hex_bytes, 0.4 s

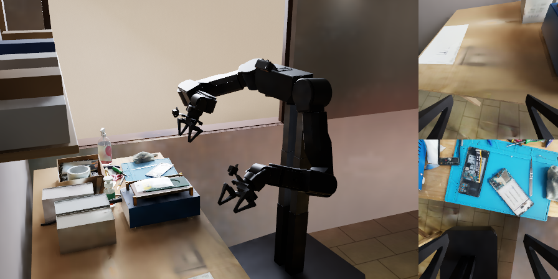R -109 668 1870, -37 91 -20, -47 0 88, 99. L 67 740 1353, -69 51 -51, -50 17 85, 99. Base. Camera 853, 0 34 94, 100 0 0

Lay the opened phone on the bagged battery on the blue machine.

80080080080080080001A80080080080080080002E9027DF820
